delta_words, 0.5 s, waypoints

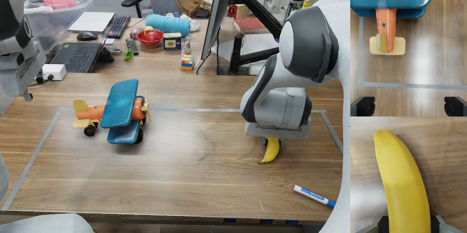R 335 719 718, 0 100 0, 99 0 -12, 35. L -417 497 723, 5 100 0, -1 0 -100, 77. Camera 736, 0 64 77, 100 0 0

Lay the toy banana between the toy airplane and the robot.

R right 1 up 2 near 2 cw 1 close 35 L left 22 up 12 near 8 tipleft 1 open 1
